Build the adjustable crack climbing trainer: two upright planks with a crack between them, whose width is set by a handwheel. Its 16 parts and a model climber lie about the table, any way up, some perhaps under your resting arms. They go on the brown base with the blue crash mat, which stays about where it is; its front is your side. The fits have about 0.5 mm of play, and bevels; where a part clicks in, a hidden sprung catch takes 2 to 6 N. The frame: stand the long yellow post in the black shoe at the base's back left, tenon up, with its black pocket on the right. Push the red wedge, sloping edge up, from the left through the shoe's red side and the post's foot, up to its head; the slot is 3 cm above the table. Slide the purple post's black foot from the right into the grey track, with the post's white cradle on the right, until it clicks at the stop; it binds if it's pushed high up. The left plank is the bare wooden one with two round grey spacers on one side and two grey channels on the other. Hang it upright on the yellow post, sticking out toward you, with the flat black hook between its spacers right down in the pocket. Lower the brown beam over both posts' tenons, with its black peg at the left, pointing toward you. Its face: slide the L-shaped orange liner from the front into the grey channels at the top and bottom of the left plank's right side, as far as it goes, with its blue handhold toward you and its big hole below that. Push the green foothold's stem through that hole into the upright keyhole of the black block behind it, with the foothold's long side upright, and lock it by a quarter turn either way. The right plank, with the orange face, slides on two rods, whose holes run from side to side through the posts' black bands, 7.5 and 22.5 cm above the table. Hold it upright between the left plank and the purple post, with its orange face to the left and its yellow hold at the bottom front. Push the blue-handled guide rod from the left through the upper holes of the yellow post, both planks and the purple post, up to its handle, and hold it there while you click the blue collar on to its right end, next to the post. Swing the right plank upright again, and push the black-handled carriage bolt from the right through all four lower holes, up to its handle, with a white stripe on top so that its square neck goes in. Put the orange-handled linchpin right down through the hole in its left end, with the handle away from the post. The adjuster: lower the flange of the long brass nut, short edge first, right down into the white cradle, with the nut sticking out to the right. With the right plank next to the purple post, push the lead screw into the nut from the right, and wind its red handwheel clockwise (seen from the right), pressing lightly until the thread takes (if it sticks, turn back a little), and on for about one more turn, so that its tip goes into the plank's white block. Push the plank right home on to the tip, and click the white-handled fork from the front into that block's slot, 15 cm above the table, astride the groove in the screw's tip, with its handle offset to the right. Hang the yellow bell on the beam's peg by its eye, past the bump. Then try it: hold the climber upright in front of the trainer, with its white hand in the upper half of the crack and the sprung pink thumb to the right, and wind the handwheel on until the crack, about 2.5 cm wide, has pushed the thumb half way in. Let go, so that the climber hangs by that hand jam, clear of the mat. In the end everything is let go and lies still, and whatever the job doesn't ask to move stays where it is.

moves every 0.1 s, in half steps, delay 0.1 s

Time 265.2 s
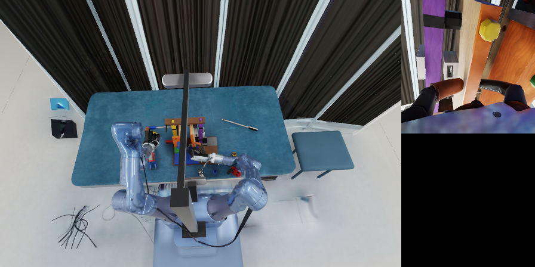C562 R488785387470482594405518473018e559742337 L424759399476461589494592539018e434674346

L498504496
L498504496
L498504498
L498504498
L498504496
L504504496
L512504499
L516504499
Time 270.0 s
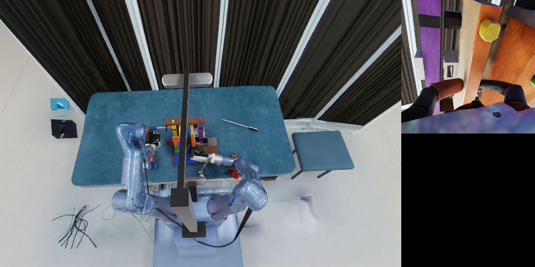C562 R488784387472481594404513474017e557746333 L424759398473457586492590542018e437678347

R500498506 L510500501
R502494504 L508500502
R502490502 L508500502
R502490500 L508500500
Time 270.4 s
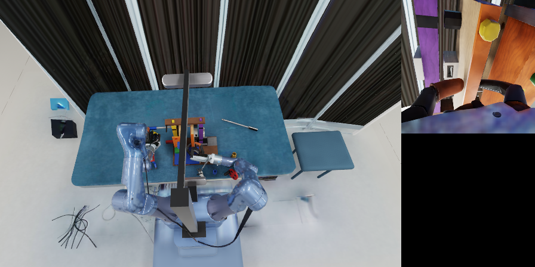C562 R488784387472482594404512474017e556747333 L424759399473457586492590542018e437678347

R502492498 L508500500
R502494498 L508500500
R502496498 L508500500
R500500498 L508500500
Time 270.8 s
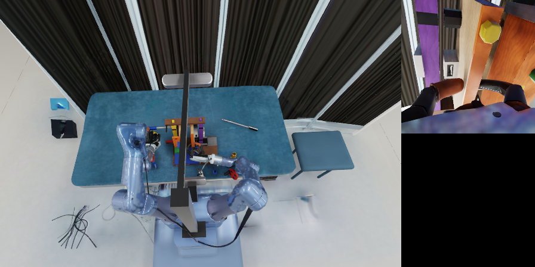C562 R488784386472481594404512474017e557745334 L424759399473457586492590542018e437678347

R500504498 L508500500
R500506498 L508500500
R500508500 L508500500
R500508502 L508500500
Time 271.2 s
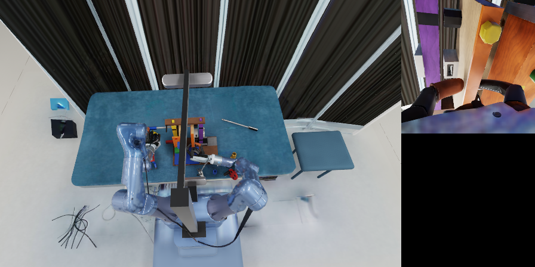C562 R488784386473480594404512475017e556747332 L424759399473457586492590542018e437678347

R500508504 L508500500
R500504504 L508500500
R498502504 L508500500
R498498504 L508500500
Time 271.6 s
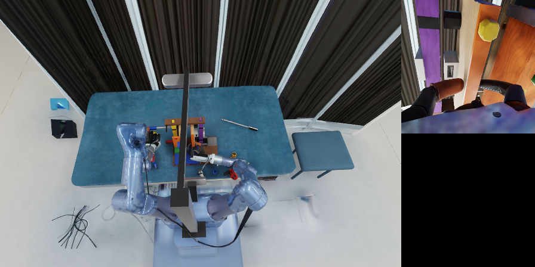C562 R488785387473481594404512475017e555748331 L424759399473457586492590542018e437678347

R498494502 L508500500
R500494498 L508500500
R502496496 L508500500
L508500500
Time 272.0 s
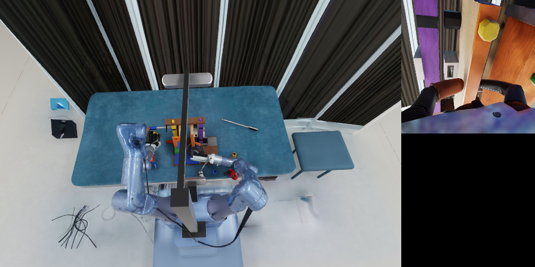C562 R488784387472481594404512474017e556747332 L424759399473457586492590542018e437678347

L508500500
L508500500
L508500500
L508500500
L508500500
L508500500
L508500500
L506498502498504502490
L504498502498508504490
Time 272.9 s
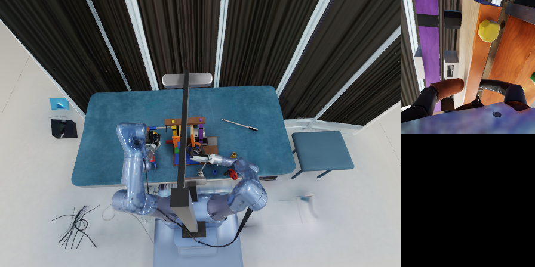C562 R488784387472481594404512474017e556746333 L424759399473457586492590542018e437678347

L504498502500506504490
L504498502
L504498500
L504498500
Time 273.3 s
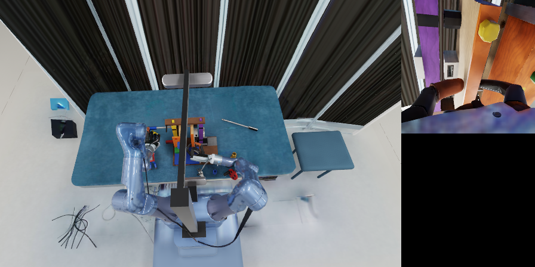C562 R488784387472481594404512474017e556746333 L424759399475457587491590542018e437678347

L504498502
L504498502
L504498502
L504498502
L510498503
L516498503
L522498503500504498490
L520498503500508496490
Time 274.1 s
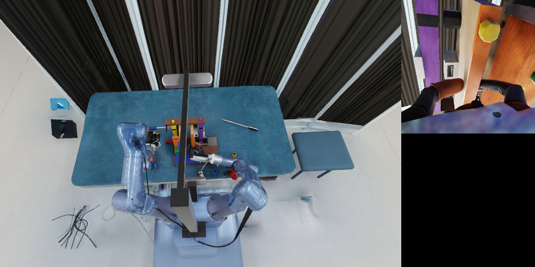C562 R488784387472481594404512474017e556746333 L424759399474457587490590542018e438678347

L526498503502510496490
L532498504502508500490
L536498504502504502490
L500500500500500500490
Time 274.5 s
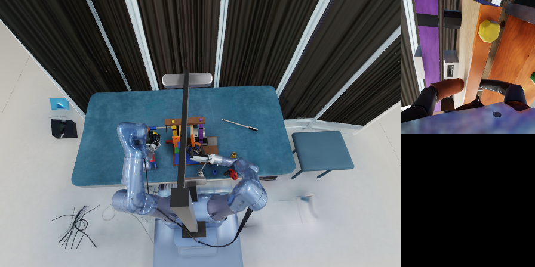C562 R488784387472481594404512474017e556746333 L424759398474457586489590542018e438678347

L500500500500500500490
hold
hold
hold
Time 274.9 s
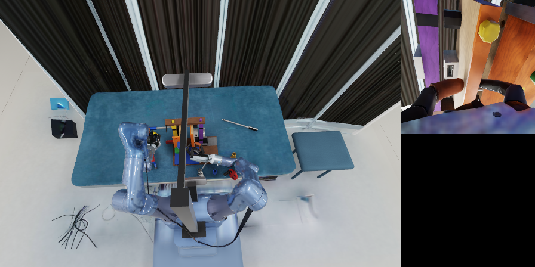C562 R488784387472481594404512474017e556747332 L424759398474457586489590542018e439678347

hold
R500500500504500502490
R502500500508500502490
R502498502506500502490 L506498502
R500498506 L508498502
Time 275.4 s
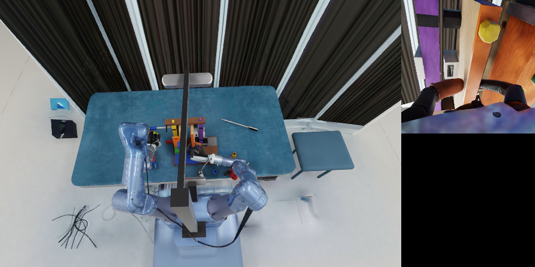C562 R488784387472478594404512475017e554750329 L424759398474457586489590542018e439678347

R500496504 L508498502
R500492500 L508498502
R500492496 L508498502
R500490494 L508498502
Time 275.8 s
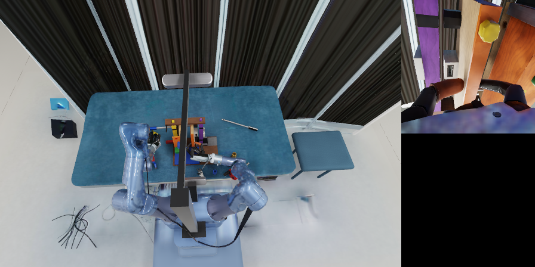C562 R488784387472478594404512474017e552751328 L424759398473457586489590541018e440678347

R500492492 L508498502
R500494492 L508498502
R500500494 L508498502
R500504496 L508498502
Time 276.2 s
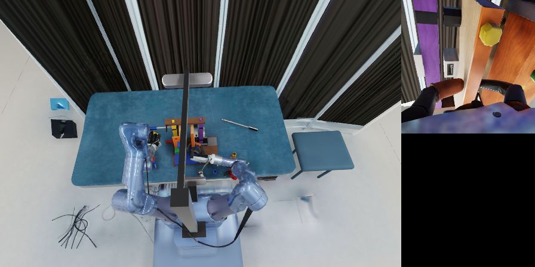C562 R488783386472477593404511474017e553751328 L424759398473457586489590541018e440678347

R500508498 L508498502
R498510500 L508498502
R498510502 L508498502
R498510502 L508498502
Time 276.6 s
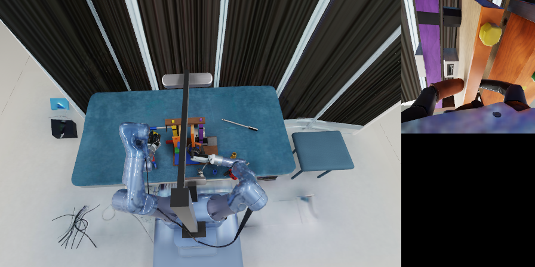C562 R488784386473477593404512475017e553751327 L424759398473457586489590541018e440678347

R498508504 L508498502
R498506506 L508498502
R498502506 L508498502
R498498506 L508498502
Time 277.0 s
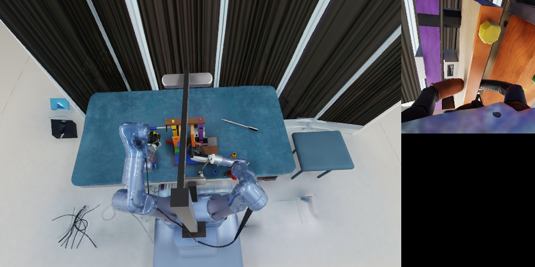C562 R488784387473478594404512475017e553751327 L424759398473457586489590541018e440678347

R498498500 L508498502
R498498496 L508498502
R498498496 L508498502
L508498502
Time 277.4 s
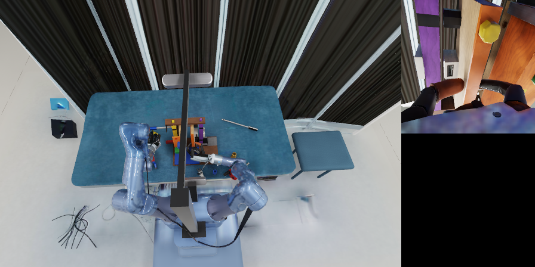C562 R488784387473478594404513475017e552751327 L424759398473457586489590541018e440678347

L508498502
L508498502
L508498502
L508498502
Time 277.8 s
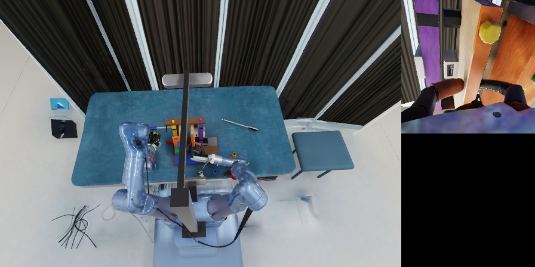C562 R488784387473478594404512475017e552752327 L424759398473457586489590541018e440678347

L508498502
L508498502
L506498502500506502490
L504498502500508504490
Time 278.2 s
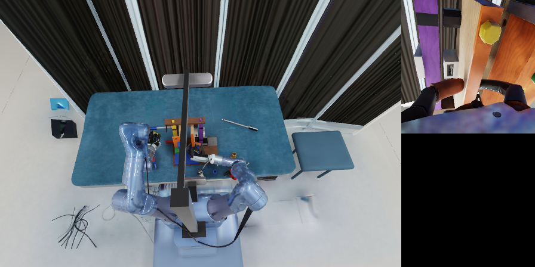C562 R488784387472478594404512475017e552752327 L424759398474457587488590541018e440678347

L504498502500506502490
L504498502
L504498502
L504498502
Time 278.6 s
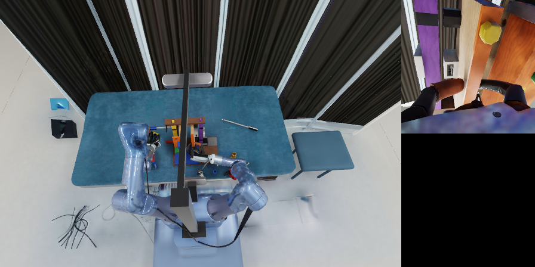C562 R488784387472478593404512475017e552752327 L424759399476457587488590541018e439678347

L504498502
L504498502
L504498502
L504498502
L510498503
L516498503
L522498503
L520498503502508498490
L526498503502512496490
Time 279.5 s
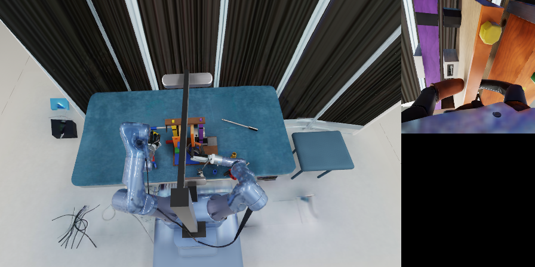C562 R488784387472478593404512475017e552752327 L424759398476457587488590541018e440677347

L532498504500510496490
L500500500500500500490
hold
hold
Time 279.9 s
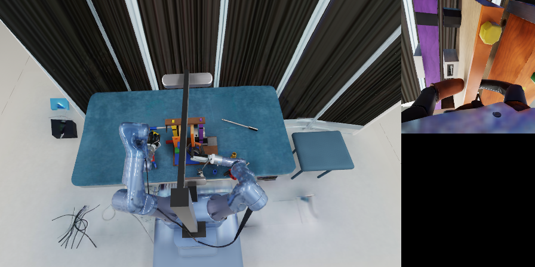C562 R488784387472478593404512474017e552752327 L424759398476457587488590542018e440678347

hold
hold
R500500500504500500490
R500498500
hold
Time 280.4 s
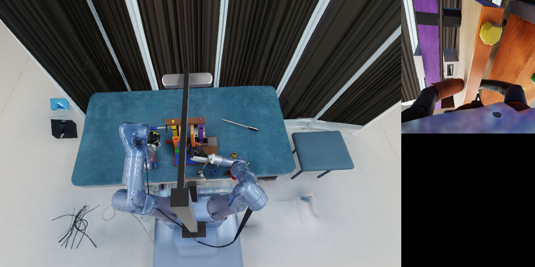C562 R488784387472477593404513475017e552752327 L424759398476457587488590542018e440678347

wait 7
L510500501500504500490
L516500501500506502490
L520500501500506502490
L526500501500506502490
L530500504500508500490
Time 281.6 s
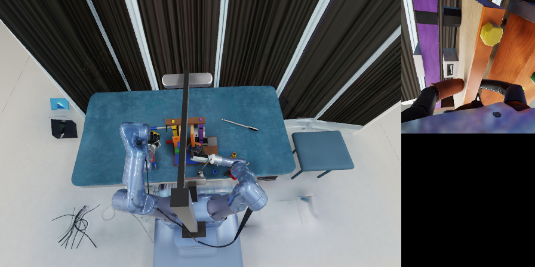C562 R488784387472476593404513475017e552752327 L425759398477456587486590541018e440678347

L500500500500500500490
hold
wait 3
R502502500506498500490
R502500500504500498490
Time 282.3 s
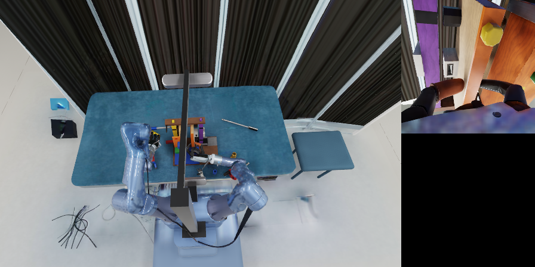C562 R488784386472475593404513475017e552752327 L424759398477456587486590541018e441678347

hold
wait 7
L504498502500504502490
L504496504500506502490
L504496504
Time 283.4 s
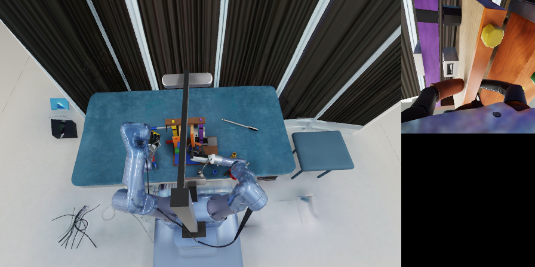C562 R488784386472475593404514475017e552752327 L425759398479457588486590541018e441678347

L504496502
L504496502
L504496502
L504496502
L504496502
L504496502
L504496502
L510496503
L516496503
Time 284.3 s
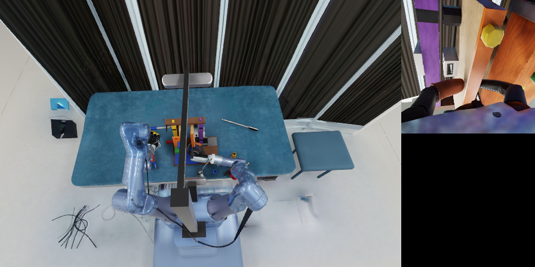C562 R488784386472475593404514475017e552752327 L425759398479457588486590541018e441678347

L520496503
L520498505500506500490
L526498505500510498490
L532498506502510496490
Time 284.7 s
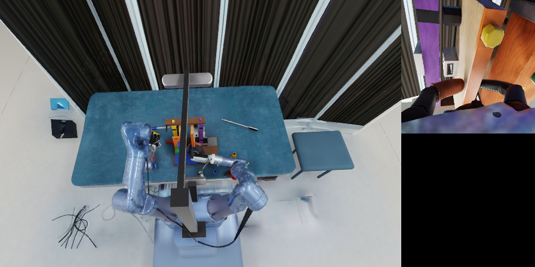C562 R488784386472475593404514475017e552752327 L425759398478457588485590541018e442677346

L536498506502508496490
L500500500500500500490
hold
hold
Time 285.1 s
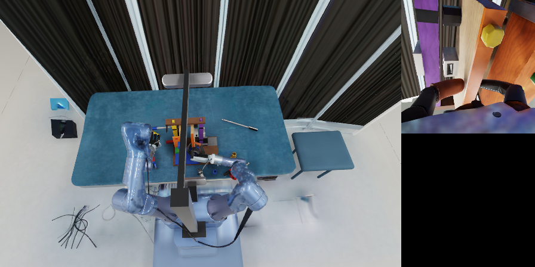C562 R488784386472475593404514475017e552752327 L425759398478457588485590541018e442677346

hold
hold
R502500498504498498490
hold
hold
